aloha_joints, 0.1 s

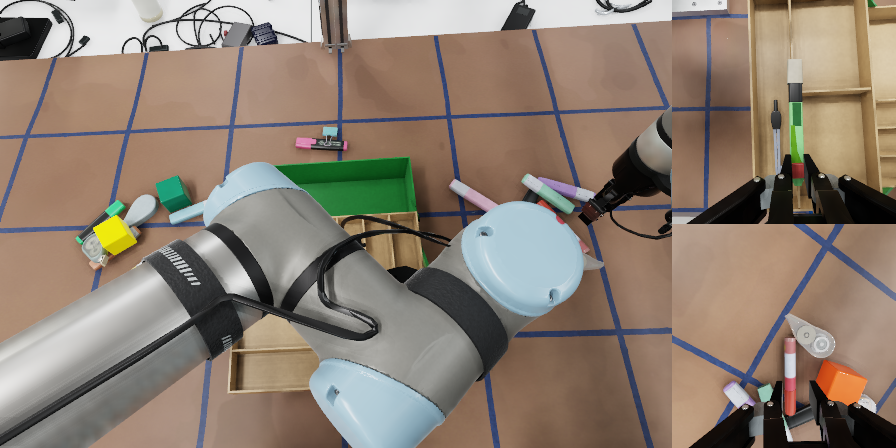R joints 65 -79 114 -122 -87 123, 503 -442 95, -5 9 -99, -54 84 10, 29. L joints -138 -101 -95 -82 97 -139, 278 -79 208, -1 20 -98, 100 1 -1, 14. Camera 183 -30 793, 41 4 -91, -1 -100 -5
[-2.412, -1.769, -1.664, -1.425, 1.701, -2.430, 0.15, 1.133, -1.377, 1.989, -2.121, -1.512, 2.139, 0.33]

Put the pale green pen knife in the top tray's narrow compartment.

[-2.484, -1.820, -1.606, -1.450, 1.698, -2.527, 0.00, 1.133, -1.377, 1.989, -2.121, -1.512, 2.139, 0.33]
